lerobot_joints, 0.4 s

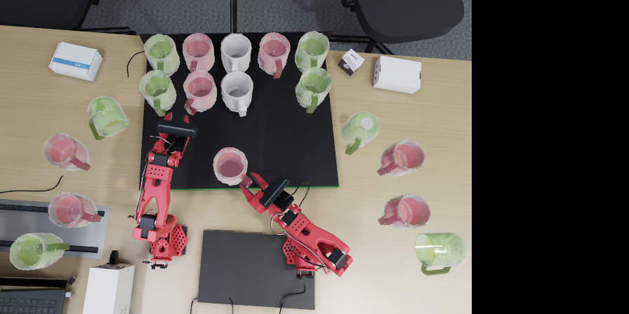R joints -51 -54 75 5 -89, 147 -23 104, 57 69 -44, -77 64 1, 36. L joints 7 -16 10 38 92, 290 162 182, 84 -9 -53, -12 -99 -1, 35. Camera 2 0 919, 25 1 -97, 6 -100 0
{"right_j1.pos": -50.7, "right_j2.pos": -53.9, "right_j3.pos": 75.1, "right_j4.pos": 4.9, "right_j5.pos": -89.2, "right_grip.pos": 31, "left_j1.pos": 6.8, "left_j2.pos": -15.8, "left_j3.pos": 10.1, "left_j4.pos": 37.5, "left_j5.pos": 91.7, "left_grip.pos": 30}

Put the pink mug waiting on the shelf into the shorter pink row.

{"right_j1.pos": -47.8, "right_j2.pos": -53.9, "right_j3.pos": 74.6, "right_j4.pos": 5.1, "right_j5.pos": -88.9, "right_grip.pos": 0, "left_j1.pos": 6.4, "left_j2.pos": -16.1, "left_j3.pos": 10.1, "left_j4.pos": 37.4, "left_j5.pos": 91.3, "left_grip.pos": 31}
